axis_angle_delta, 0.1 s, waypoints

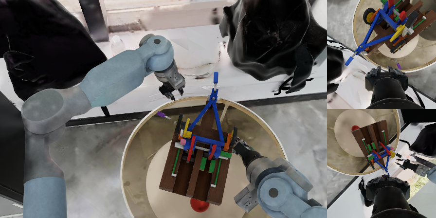R 486 -60 331, 57 36 -74, 11 86 50, 3. L 631 170 146, 9 -22 -97, -83 52 -19, 28. Camera 129 17 1232, 37 15 -92, 39 -92 0

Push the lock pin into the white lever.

right position: -0.7 4.5 -1.0; rotation: -0.82 -0.17 0.54 7.2; gripper: 0.1
left position: -1.3 1.7 -0.7; rotation: -0.51 0.49 0.70 8.6; gripper: 2.9
